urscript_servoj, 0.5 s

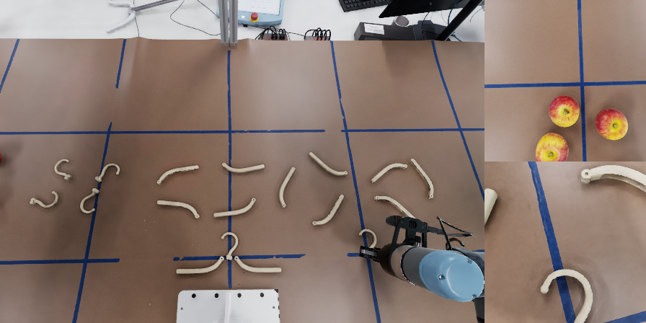R joints 6 -108 123 -63 84 101, 201 -402 27, 15 -5 -99, -27 -96 1, 17. L joints -94 -92 -95 -84 -137 4, 510 824 269, 5 -1 -100, -4 -100 0, 88. Camera 190 -22 798, 36 -3 -93, -3 -100 2
servoj([0.1061, -1.8813, 2.1451, -1.1059, 1.4744, 1.7623]) # right
rq_move(205) # right
servoj([-1.6469, -1.5987, -1.6549, -1.4580, -2.3857, 0.0777]) # left
rq_move(0) # left

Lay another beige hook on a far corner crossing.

servoj([0.1220, -1.9987, 2.2801, -1.1214, 1.4850, 1.7452]) # right
rq_move(165) # right
